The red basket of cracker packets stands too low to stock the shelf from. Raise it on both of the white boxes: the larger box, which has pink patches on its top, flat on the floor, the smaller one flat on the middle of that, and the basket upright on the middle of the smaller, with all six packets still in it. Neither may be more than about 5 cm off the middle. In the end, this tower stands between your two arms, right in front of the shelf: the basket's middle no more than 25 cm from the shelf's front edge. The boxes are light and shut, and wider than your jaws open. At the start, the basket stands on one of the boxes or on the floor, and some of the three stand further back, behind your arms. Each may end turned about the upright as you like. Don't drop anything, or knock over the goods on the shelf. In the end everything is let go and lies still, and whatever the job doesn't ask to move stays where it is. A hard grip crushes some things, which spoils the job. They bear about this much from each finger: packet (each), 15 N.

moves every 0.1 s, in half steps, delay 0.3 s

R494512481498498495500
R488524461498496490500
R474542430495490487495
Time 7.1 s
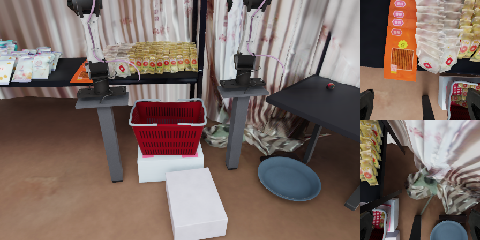C532 R573555583493589546599500513090 L398553557492589544599503514090

R463550411495486487495
R453562395495480487493
R449572386495476488495
R443582383493470492493
R443584385494468495495
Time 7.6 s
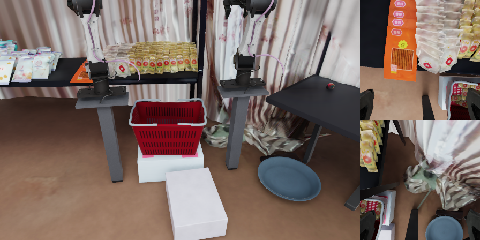C532 R569561575495590543598496520086 L398553557492589544599503514090

R443584399492466498494
R444580410491466500500
R435578428488468501494
R424576441488468503495
R407578444488466501493
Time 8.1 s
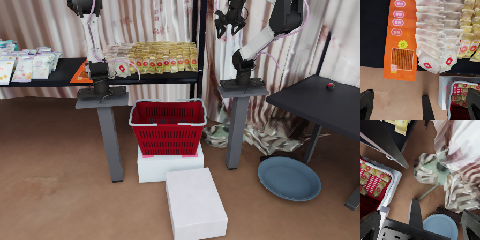C532 R554578549484591538586493551075 L398553557492589544599503514090

R391582445488466501495
R382592436489464495493
R379598430491464491495
R382598422497464492493
R384598419501466494495
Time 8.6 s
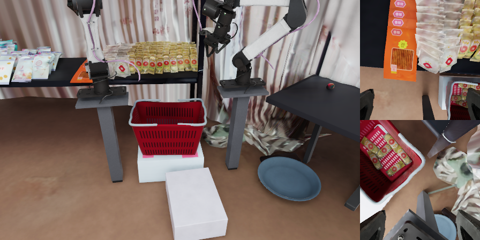C532 R536595534478595520563498578065 L398553557492589544599503514090

R391598418504468495493
R393596419506468496495
R392594421509468500494
R387590418512468503500
R391588418513470506500
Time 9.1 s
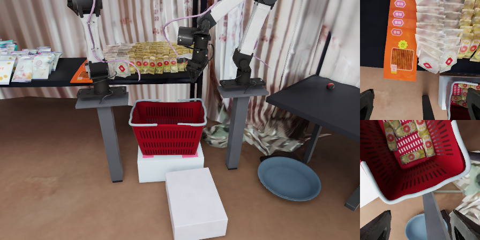C532 R517618516489599510535494594055 L398553557492589544599503514090

R401590420513470506500
R416586430513474506500
R431580437512474503500
R447566450512478503500
R458556459510482503500
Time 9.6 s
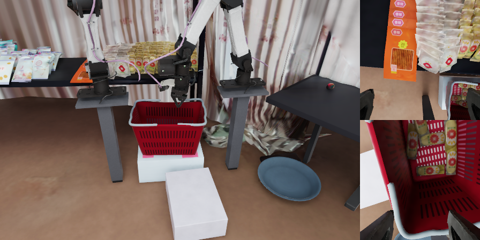C532 R498639499490599513512489599051 L398553557492589544599503514090

R475540474509486500500
R486532484510490498500
R496520494508492497500
R504512500508494497500
R509508504506496496500
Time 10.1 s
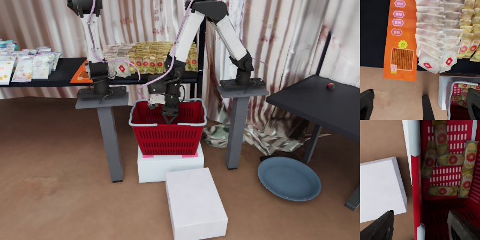C532 R488651489486598514500486599051 L398553557492589544599503514090

R509508504506498496500
R511508505507498495500
R511508505507498495500
R512506503507498495500
R512504503504498495500
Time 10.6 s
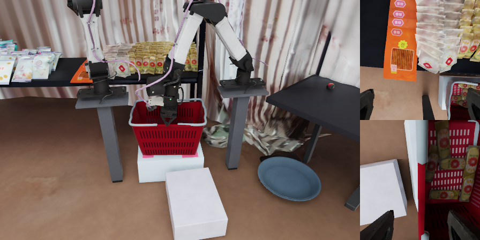C532 R486652488485598514499485599051 L398553557492589544599503514090

R509502504
R505500504
R503500504
hold
hold
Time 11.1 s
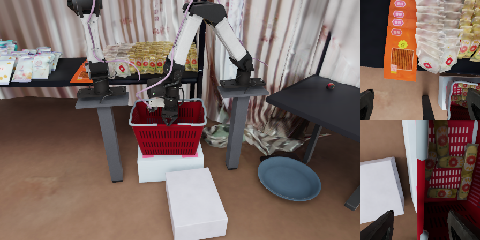C532 R488653488486598516497483599051 L398553557492589544599503514090

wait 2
R489516499498500504500
R480532499498500508500
R479552503498500508500
R477564506496500507500
R476562508496500507500
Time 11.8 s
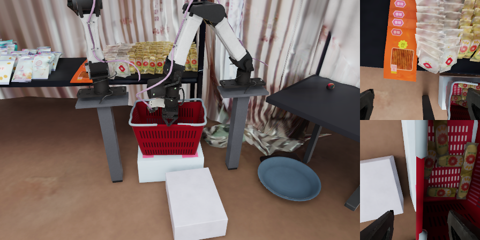C532 R488654488487598517497482598051 L398553557492589544599503514090

R475558510497502505500
R479544506497502505491
R483534503498502504491
R486518502497500505460
R487508500497500505460
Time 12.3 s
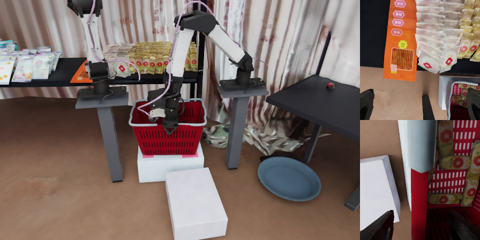C532 R488667491489598518496481598049 L398553557492589544599503514090

R487500500497500505476
R488498501498500504495
R489498499500500504495
R489498499500500504495
R489498499
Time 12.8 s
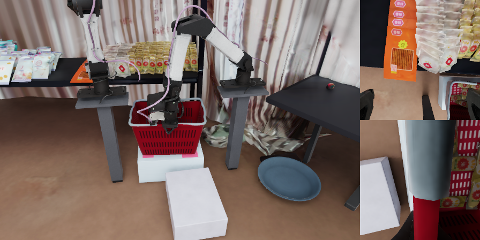C532 R488670491489598518497482598006 L398553557492589544599503514090

R491498500
R490488506503500504495
R491480514505502503495
R489464514509500504495
R481450515510498507495
R486446506507496508495
R488442497505492507495
R497448488502492505495
R505460480499492502495
R508466484500494500495
R503468488
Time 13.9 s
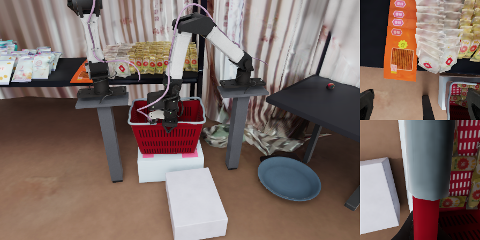C532 R487669491488598517496482598006 L398553557492589544599503514090

R497466496
R495466502506498505495
R495466502506498505495
R495466502506498505495
R494468504506500505495
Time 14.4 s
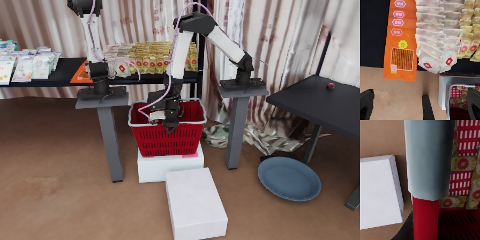C532 R488668489488598514492485599006 L398553557492589544599503514090

R491476505506500505495
R494488508507500504495
R501498512506502501495
R504502511
R504502506
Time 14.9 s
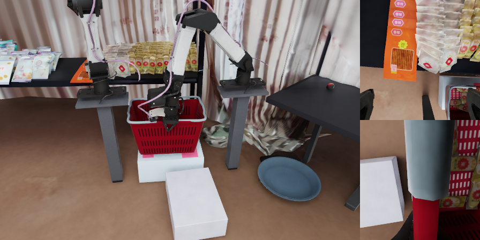C532 R487664487486598513492486599006 L398553557492589544599503514090

hold
hold
hold
hold
R505498485500490500495
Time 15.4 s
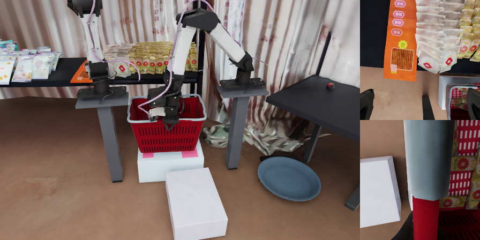C532 R488663489486598516492483598006 L398553557492589544599503514090

R510494469499480502495
R519490447499466502495
R524486427496456503495
R525484412496446505495
R528484402496442505495
R531488400494438504495
R538492400495438502495
R538494403495438502495
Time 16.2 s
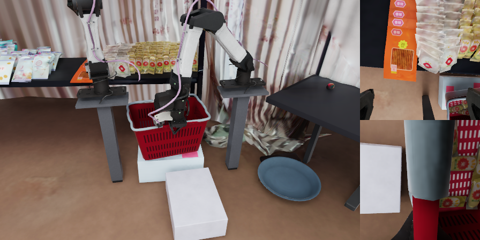C532 R494663481485598515474481595006 L398553557492589544599503514090

R539496406493438501495
R539496406493436501495
R538496405491436500495
R538498403491436500495
R540500399490436497495
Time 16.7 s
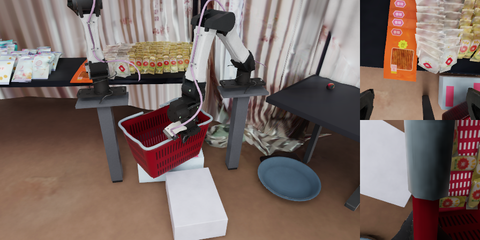C532 R503662462480598509436480574006 L398553557492589544599503514090

R537500396488436497495
R537502391487434496495
R540506395488434497495
R545512399489434495495
R549518404493434492495
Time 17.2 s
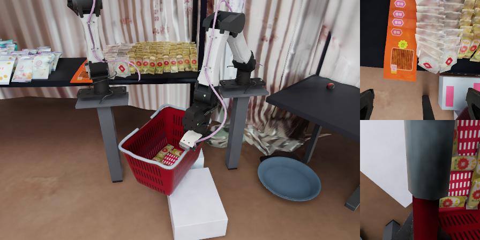C532 R512661448478598502413480544006 L398553557492589544599503514090

R554522408494432490495
R554520408494432490495
R555518406491432491495
R555516405489432490495
R555516402487432489495
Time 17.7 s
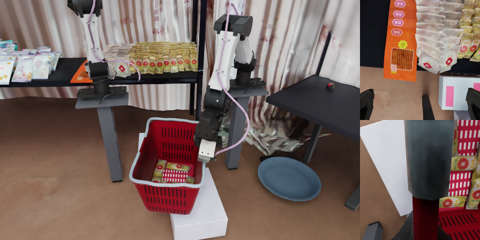C532 R520661434480598495402480506006 L398553557492589544599503514090

R557516401487432489495
R557516401487432489495
R559516402487432489495
R561516403486432487495
R563518404486432487495
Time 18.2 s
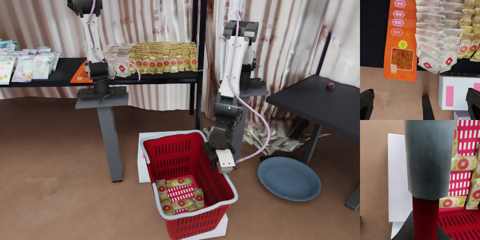C532 R529663422485598491407483468006 L398553557492589544599503514090

R564518405486430484495
R566518405486430484495
R568520406484430483495
R568522406484430483495
R570526407482430482495
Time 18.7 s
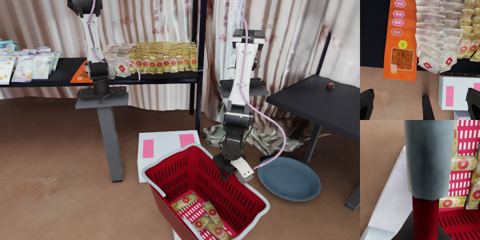C532 R536665411490599489424485437006 L398553557492589544599503514090

R569536409480428481495
R571544410478428481495
R570564421478428481495
R571580432478428481495
R571600450480432477495
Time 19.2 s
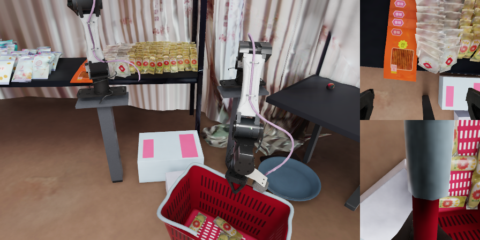C532 R545671399497599488458488410006 L398553557492589544599503514090

R570616461483436476495
R565608463481448475495
R559594462479460474495
R551566454477474475495
R545546444475482474495
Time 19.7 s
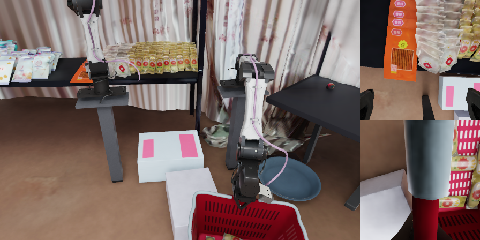C532 R552690398502600493493493400006 L398553557492589544599503514090

R542544460480488477495
R540542473485492477495
R541540484489494477495
R539538488489494477495
R539534492491494478495
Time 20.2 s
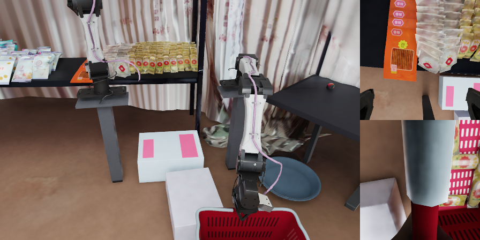C532 R554700394504599489505489401006 L398553557492589544599503514090

R538530494493494479495
R538530494493494479495
R538530494493494479495
R538528496493494479495
R536524500494494479495
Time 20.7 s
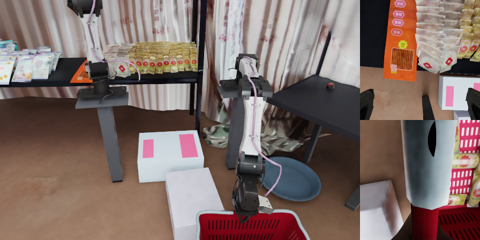C532 R554701393505599487505487401006 L398553557492589544599503514090

R532516502495494482495
R528508502499496484495
R527508504501496485495
R526508506501496485495
R525508508501496485495
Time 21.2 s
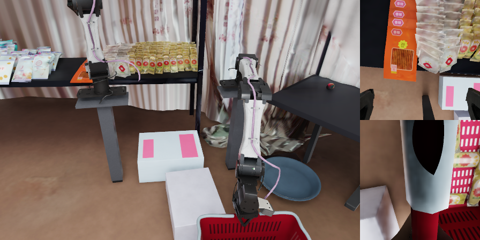C532 R555704391508598484505484401006 L398553557492589544599503514090

R524508510500498487495
R524506510500498487495
R524506510500498487495
R517504506501498489540
R511502505501498494540
R496498505502502501532
R477492506505506512507
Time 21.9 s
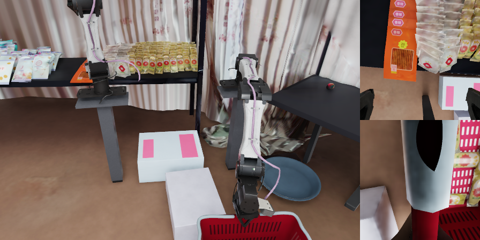C532 R555704391508598484506483402006 L398553557492589544599503514090

R471482508505506513500 L509518491495508506500
R471472510505506513500 L520538481489514514500
R469456514506506514500 L538564467480524517500
R467430504505506513500 L555576460479532521500
R463400484499506515500 L567590455478542523500
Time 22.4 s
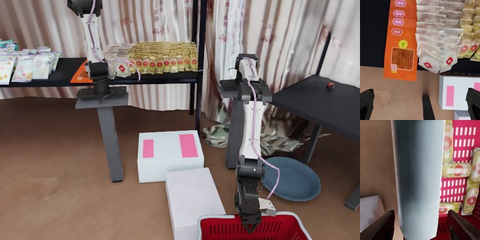C532 R559705390514597481507480402049 L398555556491590542599504513090

R460384476495506515500 L577602451478548523500
R454386480497512516500 L583612449477552520500
R452396490498518517500 L584614450480552519500
R447418503501526521505 L584614450482554518500
R445432518505534522505 L588614452486554515500
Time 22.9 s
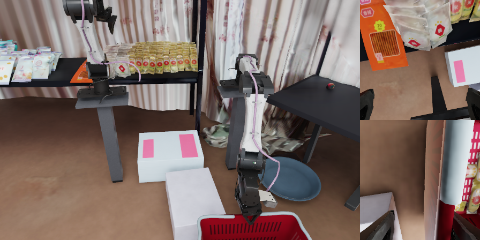C532 R559698394515598484508483402049 L413573546492596528598513483090

R439446524506544525507 L589614450488554512500
R436452527507550526505 L592614449491554509500
R433458527507556528507 L595618446492554507500
R432460529506560529505 L600620442493554505500
R431466533505564531507 L600620436495556502500
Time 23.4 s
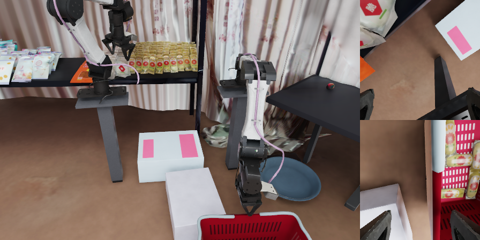C532 R558690398510598485499485401057 L432598533492598515578516439090

R431472536503566530500 L601620429496556498500
R431478536502566532506 L601618420498558495500
R431482536502568532500 L600618413499558493500
R431484536499568533507 L597616405499558488500
R432492538499568533505 L593614401500558487500
